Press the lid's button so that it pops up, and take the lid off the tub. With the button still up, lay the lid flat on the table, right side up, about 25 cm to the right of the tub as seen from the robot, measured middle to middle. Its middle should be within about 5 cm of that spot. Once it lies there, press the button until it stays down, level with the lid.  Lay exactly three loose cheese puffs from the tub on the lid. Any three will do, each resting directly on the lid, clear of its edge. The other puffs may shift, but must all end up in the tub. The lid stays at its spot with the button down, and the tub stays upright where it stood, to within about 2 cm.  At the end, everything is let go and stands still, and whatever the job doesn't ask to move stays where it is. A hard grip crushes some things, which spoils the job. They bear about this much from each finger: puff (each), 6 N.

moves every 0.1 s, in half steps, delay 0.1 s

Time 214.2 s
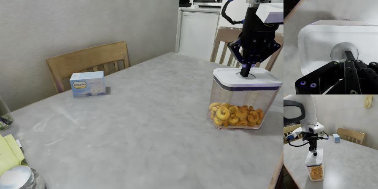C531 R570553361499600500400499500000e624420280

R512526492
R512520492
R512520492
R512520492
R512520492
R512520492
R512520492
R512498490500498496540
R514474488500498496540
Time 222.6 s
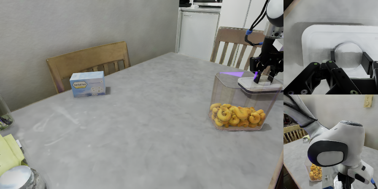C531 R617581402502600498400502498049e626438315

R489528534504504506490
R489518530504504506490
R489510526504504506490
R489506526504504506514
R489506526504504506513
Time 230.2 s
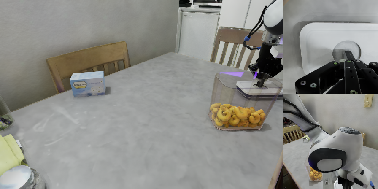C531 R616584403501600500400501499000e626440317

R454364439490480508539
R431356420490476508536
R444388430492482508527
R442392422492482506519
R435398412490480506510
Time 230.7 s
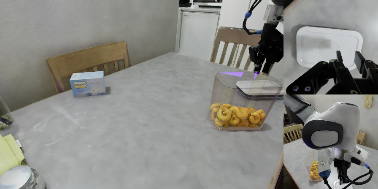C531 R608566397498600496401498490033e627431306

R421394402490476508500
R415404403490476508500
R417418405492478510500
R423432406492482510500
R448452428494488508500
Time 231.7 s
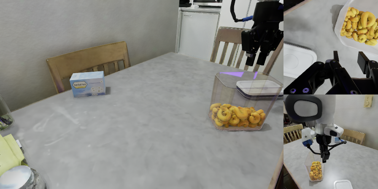C531 R584551375496599487405493471039e626423289

R458472443494490508500
R462474447494492508500
R464474451494492508500
R471474455494494506500
R475474461496494506500
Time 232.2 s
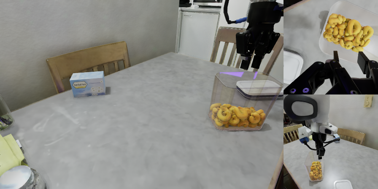C531 R577551368496599485406491467039e625422287

R477474463496494506500
R479474465496496506500
R479474465496496506500
R479474465496496506500
R483474469496496506500
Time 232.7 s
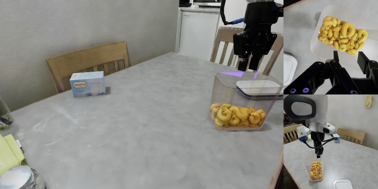C531 R574551365496599484407490464039e624422286

R487474470496498506500
R491474474496498506500
R493474476496500506500
R493474476496498506500
R493474478498498506500
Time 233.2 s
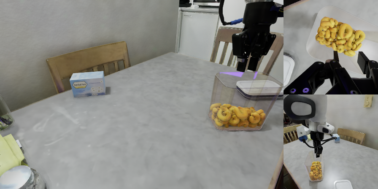C531 R573550364495598483407490464039e624422286

R495478480
R498484486
R500492490
hold
R500504502
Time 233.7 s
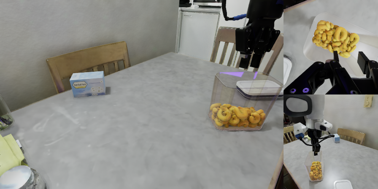C531 R572547361493598483408487463039e625421282

R500506504
R498506506
R498504506
R498504506
R498504506
R498504506
R498504506
R498504506
R498502508
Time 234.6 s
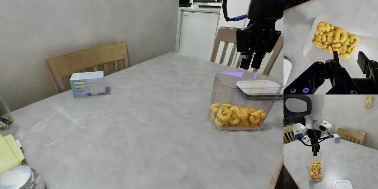C531 R572547361493598482408487463039e625421282

R498500508
R498500508
R498500506
hold
hold
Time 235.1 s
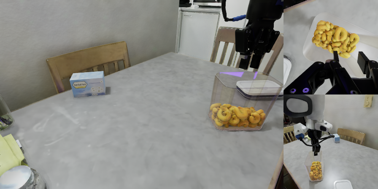C531 R572547361493598483408487463039e625421283

hold
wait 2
R500524492500500500505
R500550486500502500505
R497576478
R495596470
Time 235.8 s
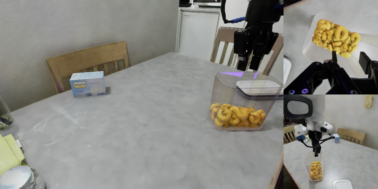C531 R572550362493598483408487463045e624422284

R493574472
R491570472
R491560476
R491556476
R491540478
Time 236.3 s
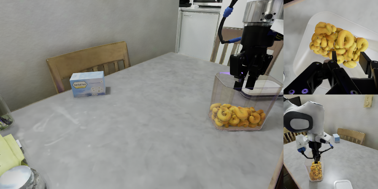C531 R572565359493598483408487464044e621424291

R491536478
R491530480
R491528482
R493526482
R493524482
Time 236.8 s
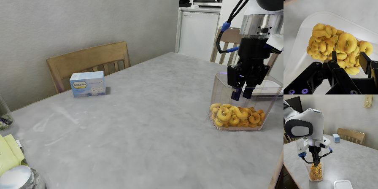C531 R571571358493598483408487464044e620426295

R493522482
R493522480
R493520480
R493516482
R494510484
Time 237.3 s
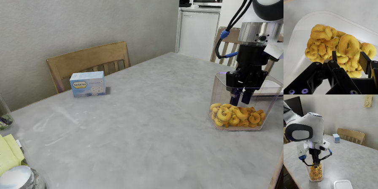C531 R571575357493598483408487464044e618428297

R494504484
R496500486
R496498486
R496498486
R498498490
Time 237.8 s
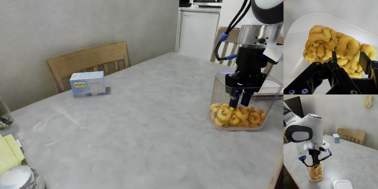C531 R570576356493598483408487464044e618428298

R500496492
R502494496
R504494498
R504494500
R502494500
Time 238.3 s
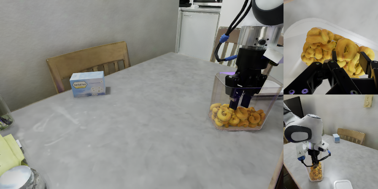C531 R570577355493598483408487464044e618428297

R502496500
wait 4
R502506502
R502510502498498500500
R500514502
R500516502
R498520502
R498524502
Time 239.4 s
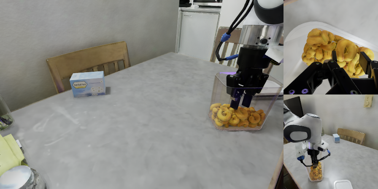C531 R570576355493598483408487464044e618428297

R498524502
R498522502
R498520504
R496516504
R496514506
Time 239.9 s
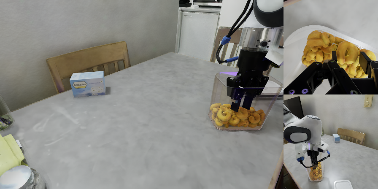C531 R571578354493598482408487464044e618428297

R496514506
R496514506
R496512506
R496510504
R496504506
R496500506
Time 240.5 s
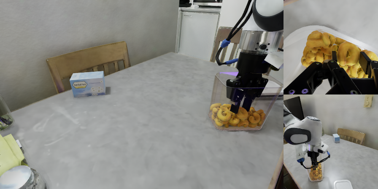C531 R571579354493598482408487463044e617429299

R496498506
R498498504
hold
hold
hold
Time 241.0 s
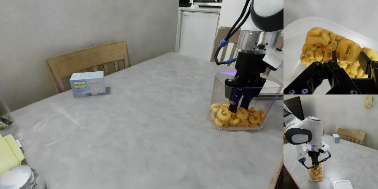C531 R570579355493598483408487463044e617429299

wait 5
R500498496
hold
hold
R500498498500500500494
R500498500500500500494
R500490500
R502482502
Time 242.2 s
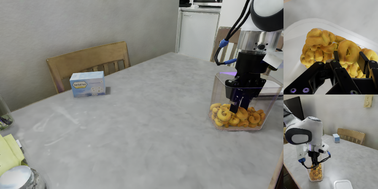C531 R570579355493598482408487463038e617429299

R504458506
R506432508
R510408512
R512392514
R512378516
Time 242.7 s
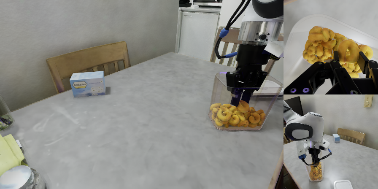C531 R570572357493598481408486463038e619427295

R515370518
R515366520
R517366521
R516404515
R514444510
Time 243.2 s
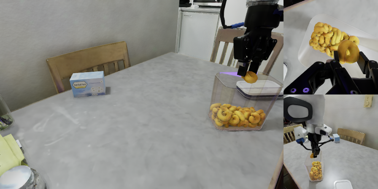C531 R571550360492598481408485463038e624422285

R512480502
R510498500
R510502500
R510502502
R510502502
R508502502
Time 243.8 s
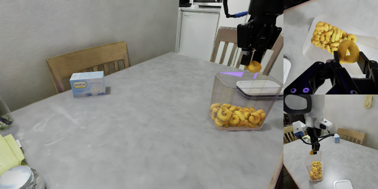C531 R572545361492598482408485463038e626420281

R506502500
R504502500
hold
hold
hold
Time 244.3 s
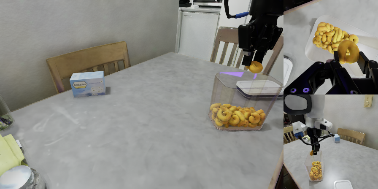C531 R573545361493598482408486463038e626420281

hold
hold
hold
R521498517
R543498535
R564498552
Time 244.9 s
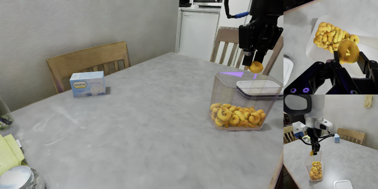C531 R574545362493598482408487463038e626420281

R574498564
R572498568
R570502570
R568508572
R566510570
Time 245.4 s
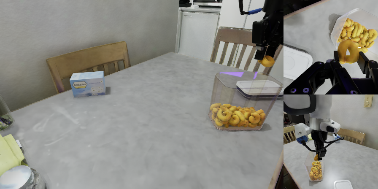C531 R588544371493599484408488464038e628421284

R566520570
R566528570
R564534568
R562546566
R560554566
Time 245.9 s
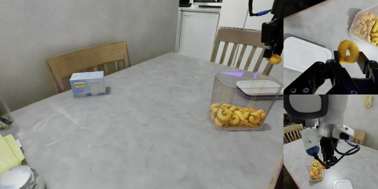C531 R601548382493598484408488464038e629423291

R556560566
R554566568
R552572570
R550574568
R552576568
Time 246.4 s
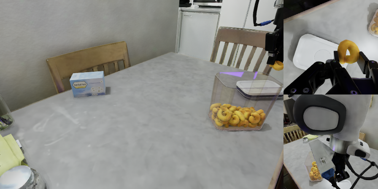C531 R612557390494598482408487464038e629428301

R552576568
R550572566
R536554555
R525552547
R519548541
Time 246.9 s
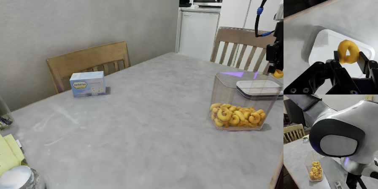C531 R622568398494598482408488464038e630435312

R515546538
R515544534
R511542530
R507538526
R505534522
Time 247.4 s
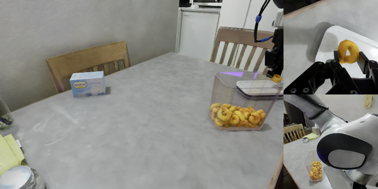C531 R625574401495598482408488463038e631439316

R503532520
R503532518
R503532518
R501528518502500506500
R501522516502500506500
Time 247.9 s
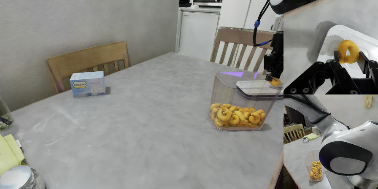C531 R626578402495598482408488463038e631441319

R499516516502500506500
R497512516502500506500
R497510516502500506500
R496510514502500506500
R494510512500500506500
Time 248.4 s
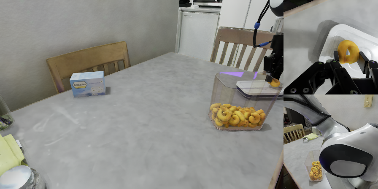C531 R626579402495598482408489463038e631442319

R494510508
R492506506
R494502502
R496498500
R498496498
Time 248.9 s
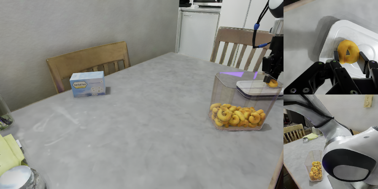C531 R626581404493598483408486463038e632443321

R500496498
R500498496
R500498496
R500498496
R500498496
R500498496
R500498496
R500498496
R500498496
R500498496
R500498496
R500498496
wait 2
R500498498500500500507
R500498498500500500507
hold
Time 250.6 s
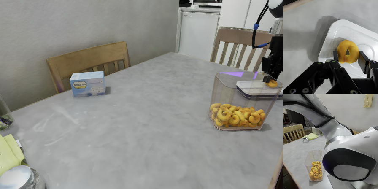C531 R625581404492598482408486463043e632443321

hold
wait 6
R500472498502504498500
R498442496502506498500
R473418477504510496478
R449402456504514496478
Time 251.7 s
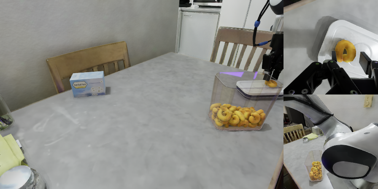C531 R625577404492598483408486463044e632441318

R426402430504516494482
R413408415504518494491
R409414407506518494500
R411418407506518492500
R423432414506516492500
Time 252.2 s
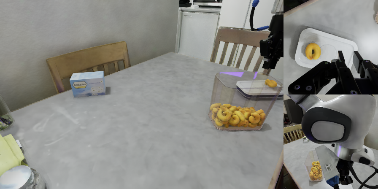C531 R610560393492599485405488471023e629430304

R434442426506514492500
R444452434506514492500
R448464440506512492500
R446472442506512492500
R444476444506512490500
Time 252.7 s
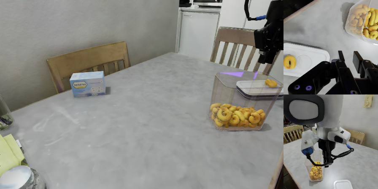C531 R594550379492599487403489478023e628423289

R440484444508512490500
R438490446508512490500
R442494452510510492500
R461496471510508492500
R469498479510508494500
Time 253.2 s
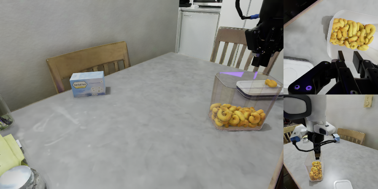C531 R582548366494599488402492484023e627420281

R474498487510508494500
R476500491510506494500
R476500493510506494500
R478500497510504494500
R482498501510504496500
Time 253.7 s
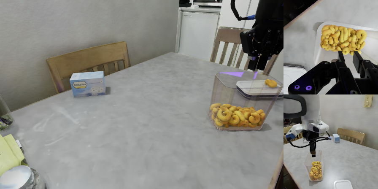C531 R576548360494599489401493487023e627419278

R484498503510504496500
R486498504508504496500
R486498502508504496500
R486498504508504496500
R490498508508504496500
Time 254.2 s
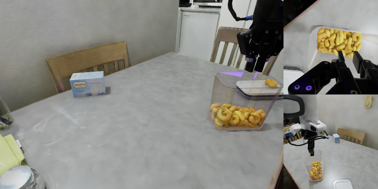C531 R573548357495599489401494488023e627419277

R492498512508502496500
R496498514508502496500
R499498516508502496500
R499498516508502496500
R499498516508502496500
